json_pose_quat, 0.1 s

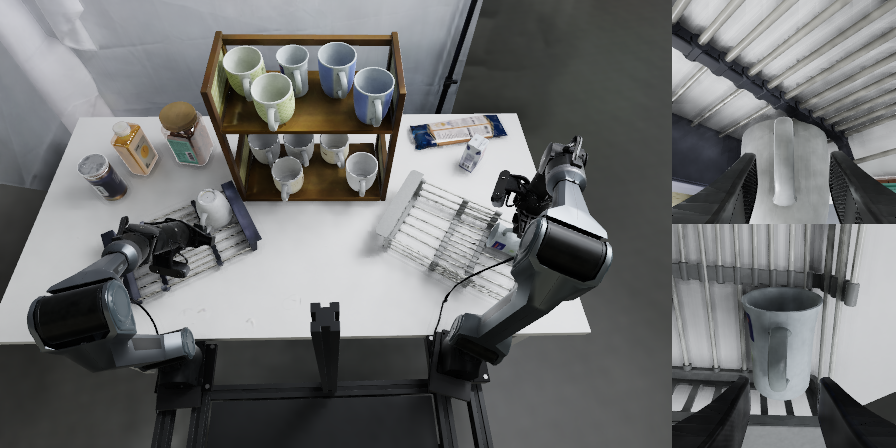R 267 -463 133, 0 -9 -100, 87 -48 4, 39. L 294 311 73, 57 -13 -81, 25 97 2, 40. Camera -162 -22 900, 49 -2 -87, -2 -100 0
{"right": {"position": [0.267, -0.463, 0.133], "rotation": [0.038, 0.861, 0.507, -0.021], "gripper": 0.039}, "left": {"position": [0.294, 0.311, 0.073], "rotation": [0.307, 0.125, 0.943, -0.030], "gripper": 0.040}}

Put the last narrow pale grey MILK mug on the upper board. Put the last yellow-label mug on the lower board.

{"right": {"rotation": [0.037, 0.860, 0.508, -0.021]}, "left": {"position": [0.295, 0.307, 0.072], "rotation": [0.302, 0.127, 0.944, -0.039]}}
